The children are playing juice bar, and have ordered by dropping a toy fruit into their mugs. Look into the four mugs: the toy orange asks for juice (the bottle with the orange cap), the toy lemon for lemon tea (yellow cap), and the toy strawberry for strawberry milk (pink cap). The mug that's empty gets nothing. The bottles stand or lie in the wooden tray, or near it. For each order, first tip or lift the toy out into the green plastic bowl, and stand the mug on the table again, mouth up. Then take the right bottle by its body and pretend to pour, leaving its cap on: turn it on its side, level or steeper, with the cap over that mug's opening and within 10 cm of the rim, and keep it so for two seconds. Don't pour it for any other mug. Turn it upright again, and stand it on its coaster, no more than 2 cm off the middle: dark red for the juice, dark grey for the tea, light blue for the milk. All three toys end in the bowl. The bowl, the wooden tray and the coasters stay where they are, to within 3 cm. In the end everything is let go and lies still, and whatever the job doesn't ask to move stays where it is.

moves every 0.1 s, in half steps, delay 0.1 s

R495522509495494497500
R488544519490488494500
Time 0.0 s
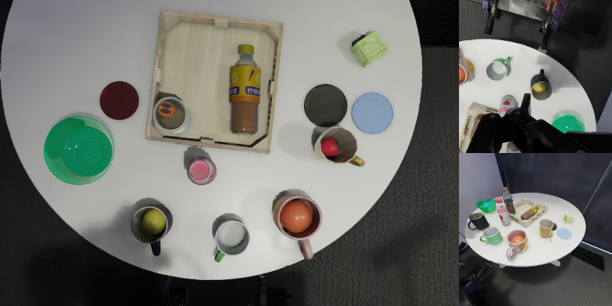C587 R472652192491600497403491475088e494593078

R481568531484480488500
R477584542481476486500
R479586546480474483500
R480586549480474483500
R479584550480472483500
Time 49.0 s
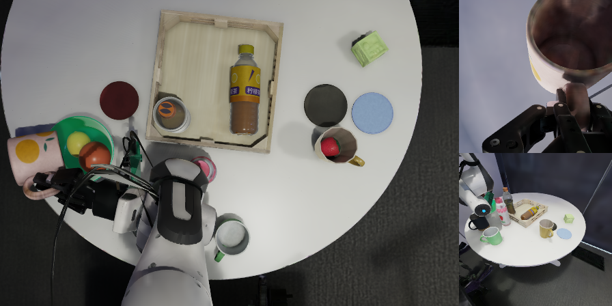C587 R408726251403501525486582444019e489616184

hold
hold
hold
R495498492504498490490
R490498489508498484490
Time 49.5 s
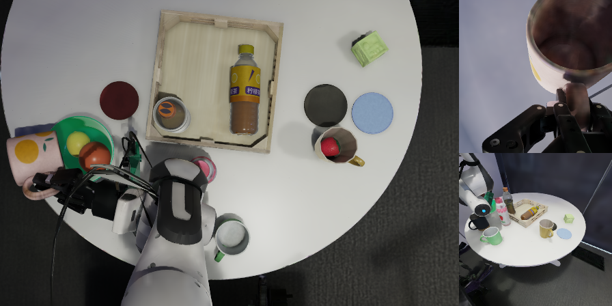C587 R408726251403501525487583445019e489616184

R482502484516494470490
R474502477521492459490
R471502471523490451490
R472500466526488446490
R477498465527490444490
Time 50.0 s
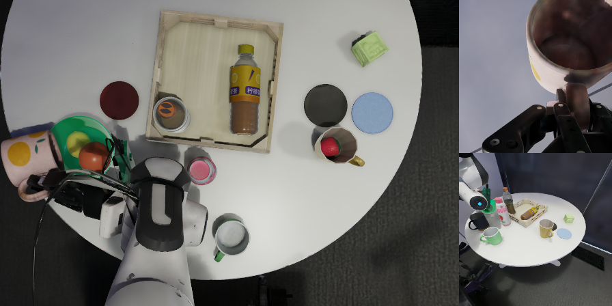C587 R404728250404514522503589455019e485612181

R483498466527490444490
R505486468527490444490
R526474469529492445490
R558462470525492452490
R587454469522494460490
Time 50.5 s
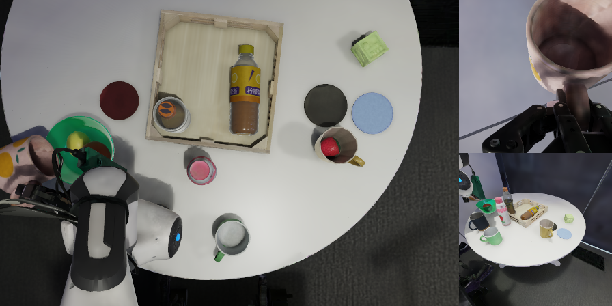C587 R401728246411540520534590471019e479603170

R606450469519494465490
R593460475514498473490
R595462476512498477490
R597464475512496477490
R605464475511496474490
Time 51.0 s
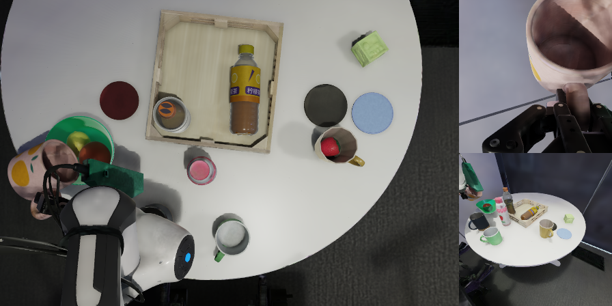C587 R414722243417552522549585481019e481594158

R591466481511498479490
R594462480512498477490
R597460480512498477490
R605458478514498473490
R589462482511500479490
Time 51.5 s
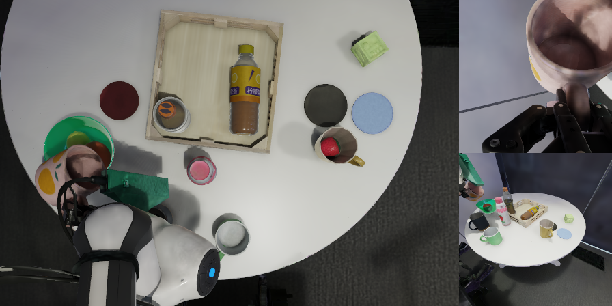C587 R429719240423560523559580489019e484589149

R591458481513500480490
R596458481514498478490
R606458480513498475490
R591460485513500480490
R592458484513500480490
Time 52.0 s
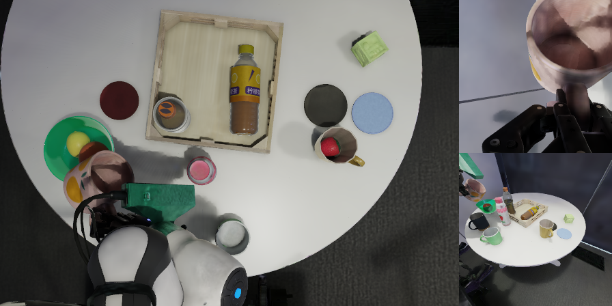C587 R444715237430567525568573496019e487585139

R595456483514500478490
R604456484515500476490
R590458487513502480490
R590456487513502480490
R594456485514502478490
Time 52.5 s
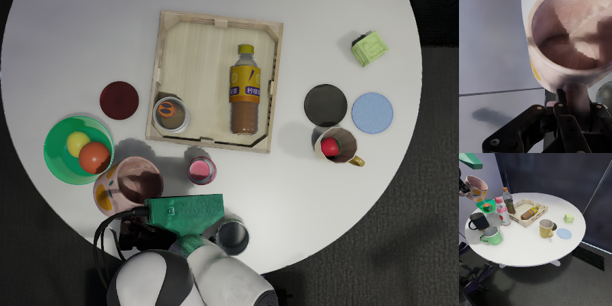C587 R459711234437572527576565502019e490583129

R603454486515500476490
R589458489513502480490
R592458488514502481490
R594458488515502479490
R604458487516502477490
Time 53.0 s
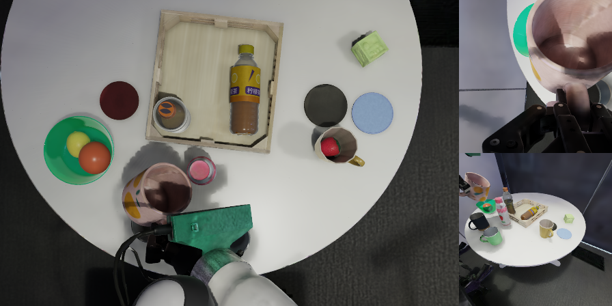C587 R473707231444577530582556508019e491582120

R590462492515502479490
R592470491515502479490
R598482490516500477490
R608490489517500475490
R592492491515500479490
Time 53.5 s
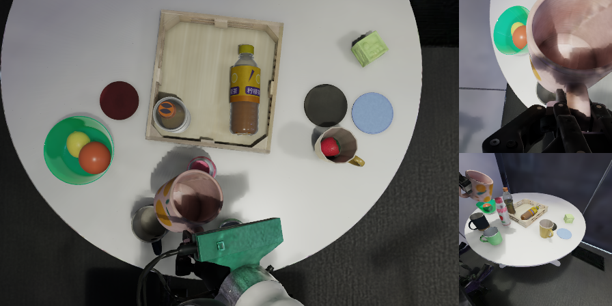C587 R488704228452581534588546513019e491582113

R589506493514500481490
R586518494515500479490
R592532495516500477490
R578528499513500482490
R579540501512502484490
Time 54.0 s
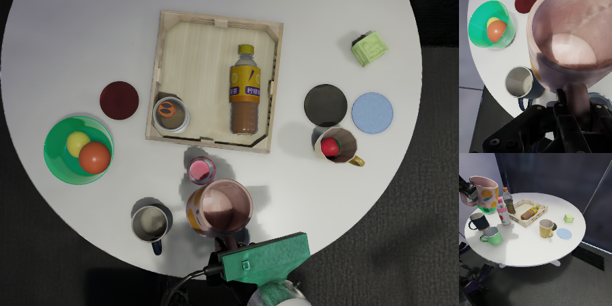C587 R501709225460583539592536518019e492583113

R582548504510502483490
R589558503513502480490
R578550506509502482490
R578554506509502482490
R582554508509502482490
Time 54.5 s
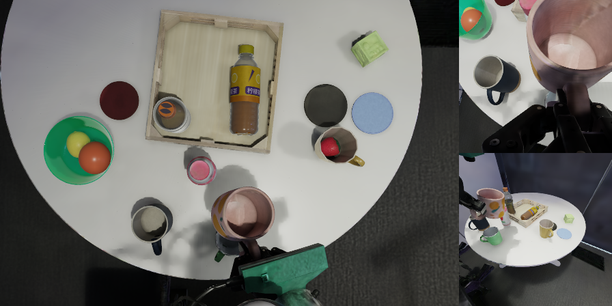C587 R512718222466583544594528521019e495582120

R590558511511500479490
R580548514507502481490
R584554512507500481490
R587558511507500481490
R595564509508500479490
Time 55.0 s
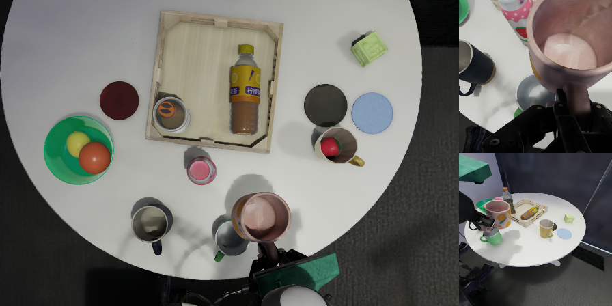C587 R522728220471583548595519524019e498584131

R586554508507502481490
R587558507507502481490
R588560505507500481490
R588560505508500484490
R587566504507500485490
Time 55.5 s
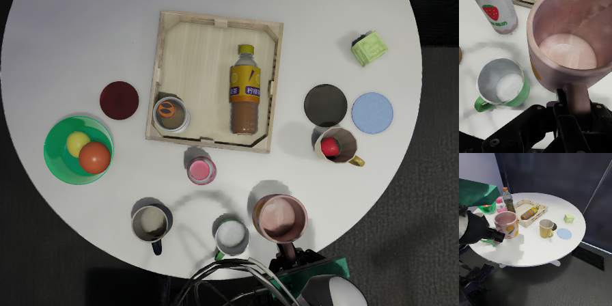C587 R533739219479583552596508526019e501588145

R583568502507500485490
R566552503503500488490
R550550503501500491490
R537548504500502493490
R531534507
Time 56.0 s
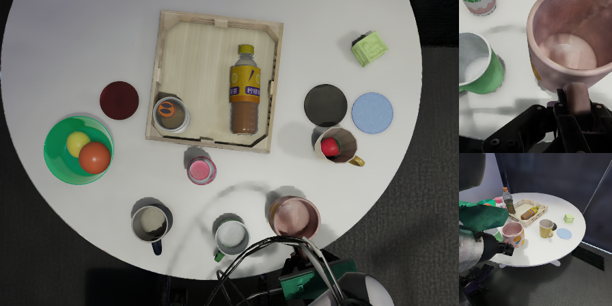C587 R541749218483582554596502527019e506593156

R528534503
R527532502
R526526504
R525524501
R525522501
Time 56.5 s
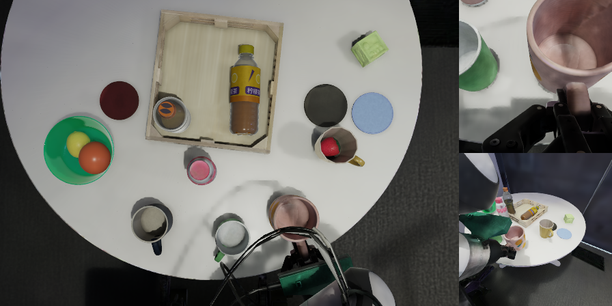C587 R542755218483583554596502527019e508597162

R525520501
R525516501
R525516501
R523518500
R523516500
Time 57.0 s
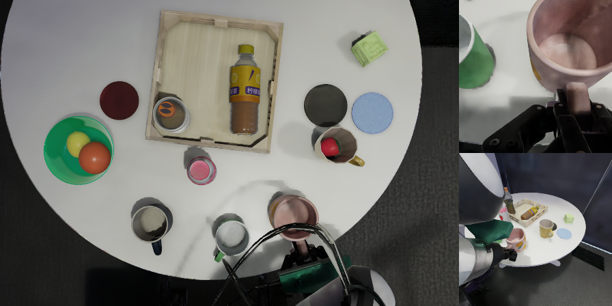C587 R542758218483583554596501527019e508600165

R522512499
R522508499
R521502501
R521502501
R521502501
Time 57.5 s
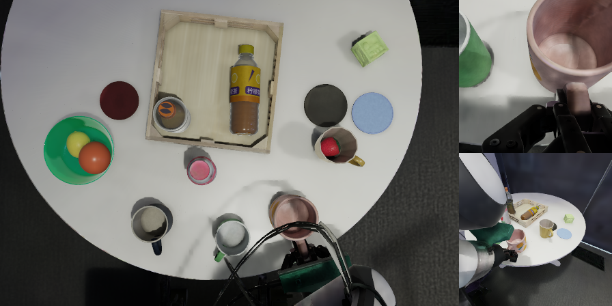C587 R543760218484582554596501527019e509601167

R519502500
R519502500
R515502498
R509500496
R505500496
R502500497
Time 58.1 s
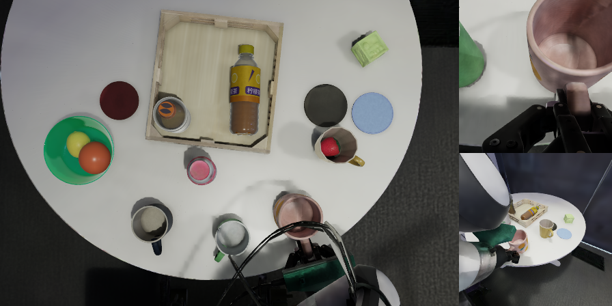C587 R545760219485582555596500526019e510601167

hold
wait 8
R498500496500500500526
R498500496500500500526
R498500496500500500526
R497500498500500500517
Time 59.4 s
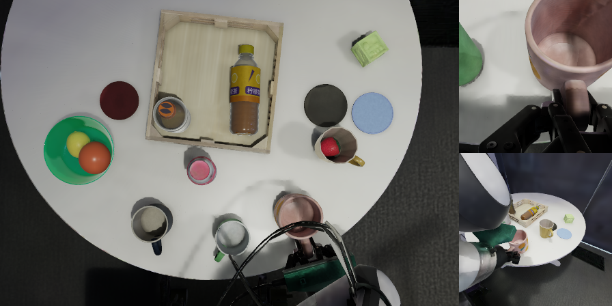C587 R546760218486583554597500526032e510601167

R496500500499498502509
R494500501
R496500500
R496500500
R496500500
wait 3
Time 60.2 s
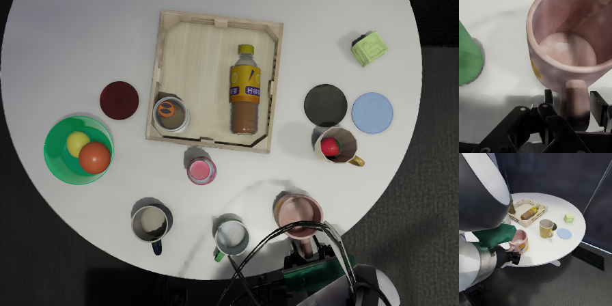C587 R545760218485583554596500527046e509601167

R501482487
R505462477
R513428475506500501540
R521396480511498502540
R532380520522490502540
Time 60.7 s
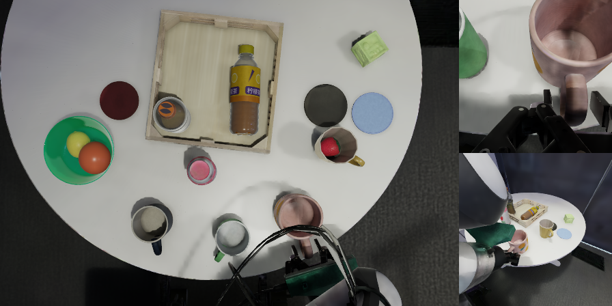C587 R546757216483583553596500529053e509599164

R543376557533482504531
R544400581536476506522
R544428588533474508512
R543456583526474507500
R544482586519470507500
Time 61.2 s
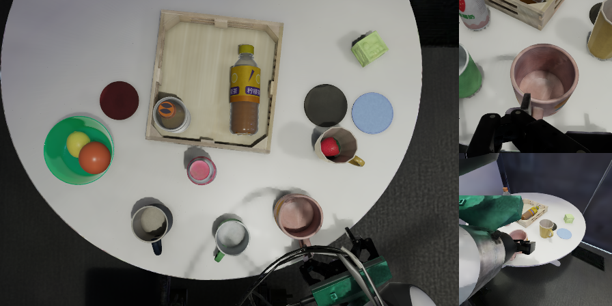C587 R553738226475573564591495541088e511593154

R546502589515468507500
R548516586510468506500
R551526590506466506500
R551530592503464507500
R548528586500466507500
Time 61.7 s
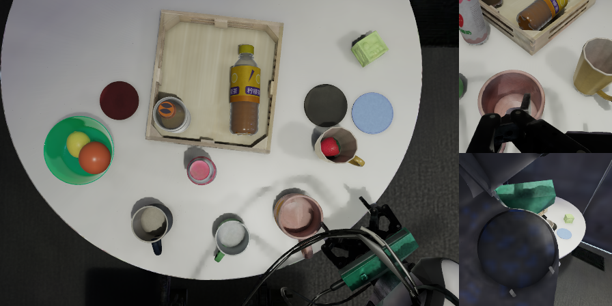C587 R559734240461567563581492558088e516599161

R546530585498466508500
R542530580496468507500
R537528570496474507500
R532528562496478507500
R527526552495480509500
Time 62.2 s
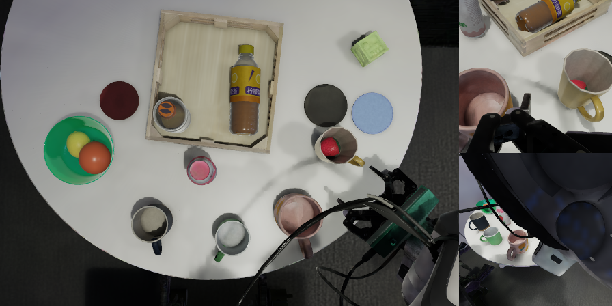C587 R565735253449567553568494573088e523610171

R524524545495482509500
R519520538496486507500
R518520532496488507500
R513518529496490507500
R511516528498490508500
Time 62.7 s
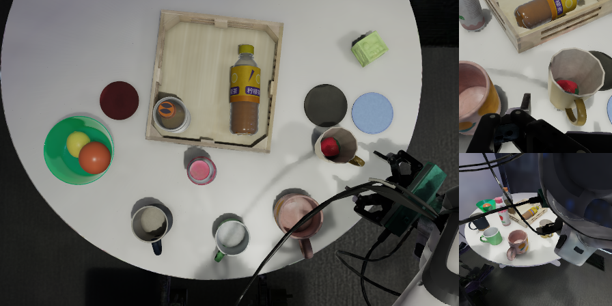C587 R569737259444569546561497579088e526618176

R510516525498490508500
R509514524498490508500
R510514522498492508500
R506514518498494508500
R503512514499496506500
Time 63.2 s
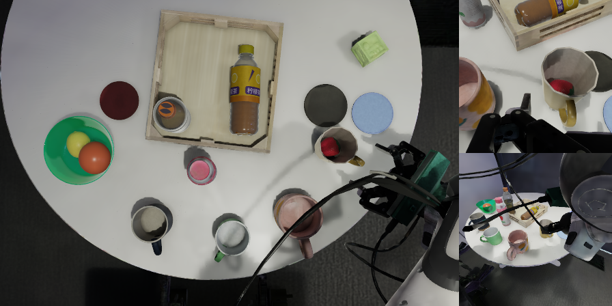C587 R570738262442569542557498582088e528622178

R501512510500498507500
R499510506500498507500
R499508506500498507500
R499508506500498507500
R500508504500498507500
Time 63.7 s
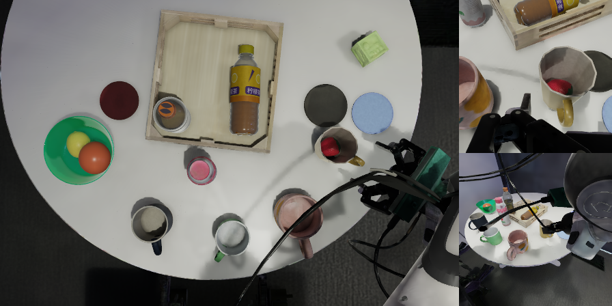C587 R571739263441569541556499583088e529624178

R501506503
R501504503
hold
hold
R497496501
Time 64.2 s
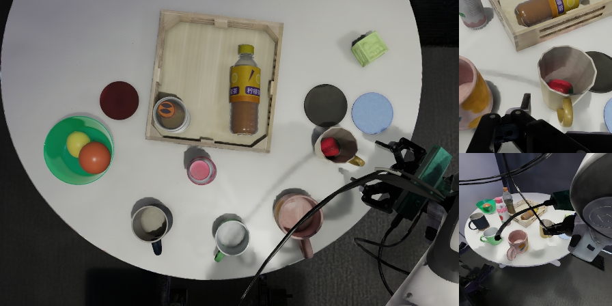C587 R571740263438567541556501583088e531627179

R498496499
R498498496
R498498496
R487512506
R474526515500502500500
R462542524
R455556531
R456562534500506496500
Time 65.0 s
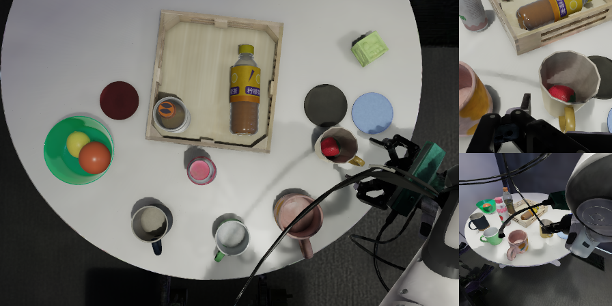C587 R567742265437567540554502584088e531628180

R459562536500506496500
R467552531500506496500
R473544528502506497500
R484534523502506497500
R491528518502506497500
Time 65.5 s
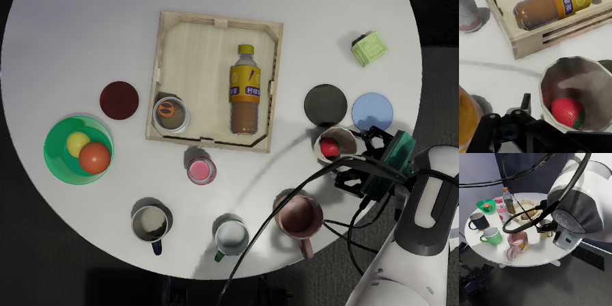C587 R559751270437567539554502584088e528631183

R499520513503506495500
R504514512503506495500
R505512510503506495500
R505510510503506495500
R506510509502506497500
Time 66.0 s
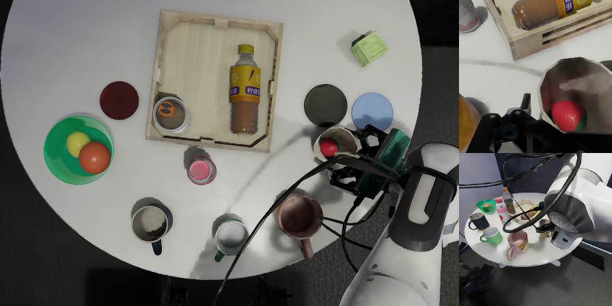C587 R558752271437567539555503584088e528632184

R506510509502506497500
R503510507502504497460
R501508503502502497460
R498504499501500498460
R499502497503500499460
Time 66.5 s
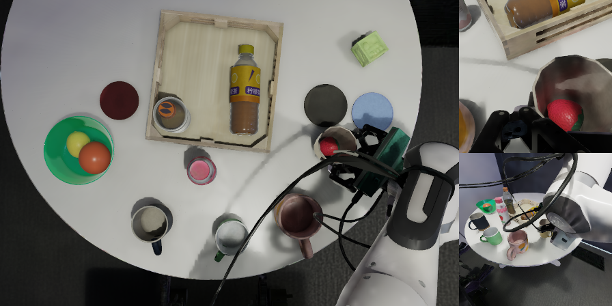C587 R558753272439568541557501582077e528633184

R500502496501498498460
R500502496501498498460
R500502496
R500502496
R500502496
R500502496
R500502496
R500502496
R500488496
R500474496
R500454496
R500436496
R499424494
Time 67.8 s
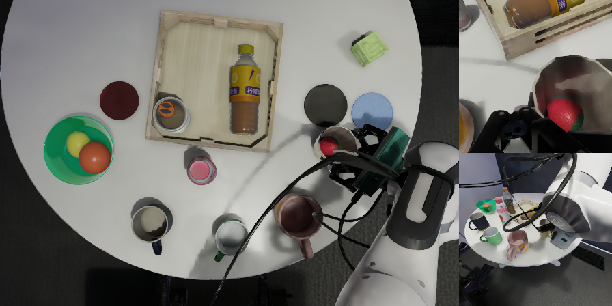C587 R559753273439568541557501582077e527632184

R497418493
R495424490
R493436489
R492450486
R492460486497500505490
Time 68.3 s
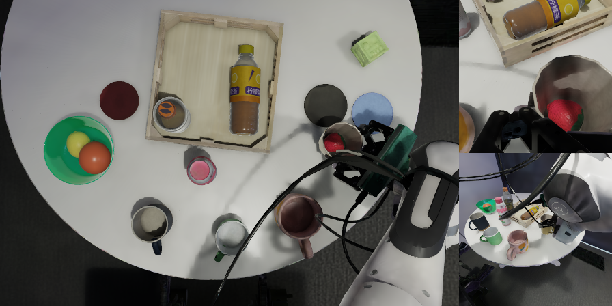C587 R560746274441568543557498582077e526628183

R492466486495500504490
R491468488495500504490
R493466489
R494466491
R495466492
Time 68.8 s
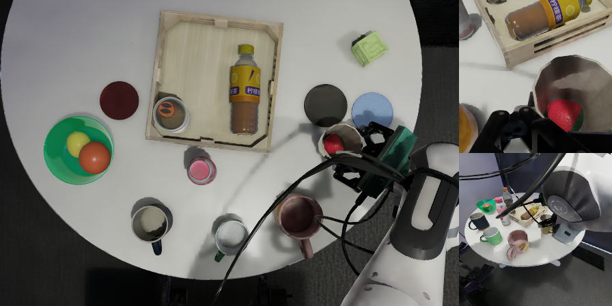C587 R559745273441568542557498582077e526627182

R494474494
R494484494
R496498495
R497506498
R500510500
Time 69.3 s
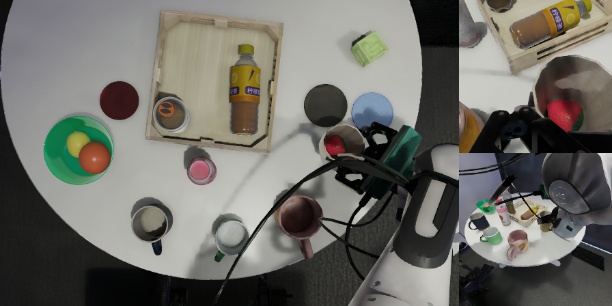C587 R558740272440568542557500582077e525624181

R501508503
R504506505
R504504505
R504504505
R504504505
R504504505
R504504505
R504504505
R504504505
R502504504
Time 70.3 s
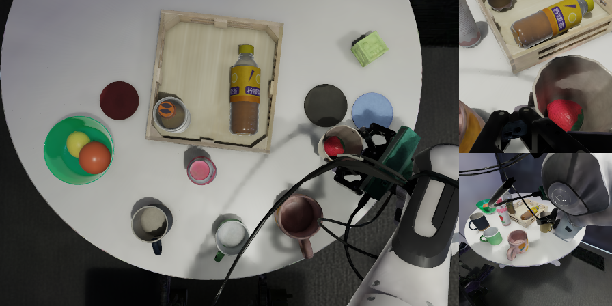C587 R558741272440568541557501582077e525624181

R503502502
hold
hold
hold
hold
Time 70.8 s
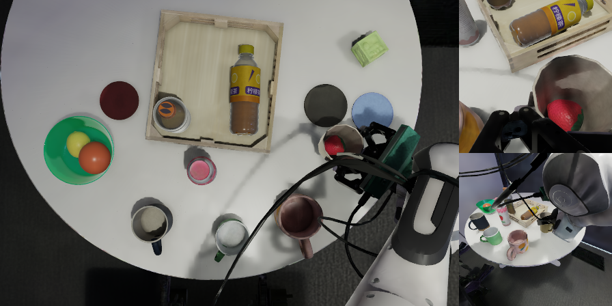C587 R559741272440568541557501582077e524624181

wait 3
R477486500500496496490
R453472500498494487490
R428458498496492479490
R410446494496490472490
R402438487496490469490
R399436478494492468490
R403438471494494468490
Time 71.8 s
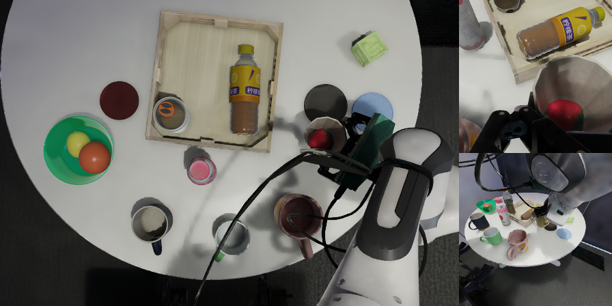C587 R547736275445575536551495586077e516617180

R405442467494494468490
R428454468496498476490
R428456468496498476490
R428458468495496474490
R423456469494496468490
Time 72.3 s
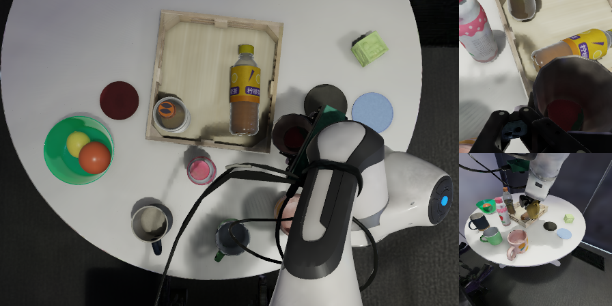C587 R532728275455583531544490589077e503606174

R434460474497496475490
R426456476497496475490
R426454476498496473490
R424452475497494470490
R436458477499496476490
